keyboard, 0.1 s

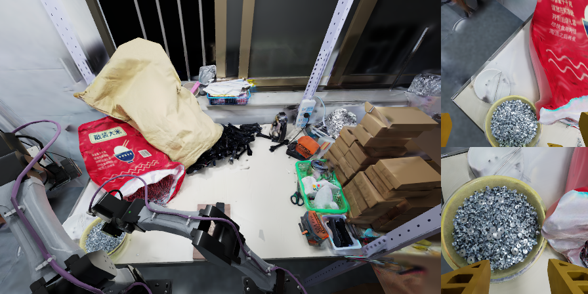R -394 681 278, -66 72 21, 29 -2 96, 40. L -502 472 312, -42 79 44, 72 0 69, 93. Camera 827, -1 72 69, 100 1 0

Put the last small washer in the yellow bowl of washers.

R> d11 r6 w4
